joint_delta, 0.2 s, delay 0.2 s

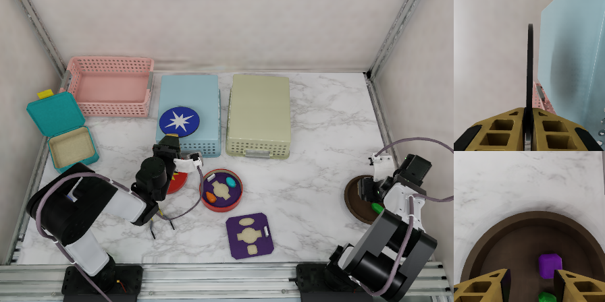R joints -37 70 33 -26 -15 -37, 241 -441 68, 50 -8 -86, 0 -100 10, 35. L joints -35 97 22 69 -24 86, 365 128 145, 97 -20 -11, -12 -1 -99, 4. Camera -170 -2 969, 51 -2 -86, -1 -100 1

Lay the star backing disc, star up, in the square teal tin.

R500500500500500500499 L647343433355552508496
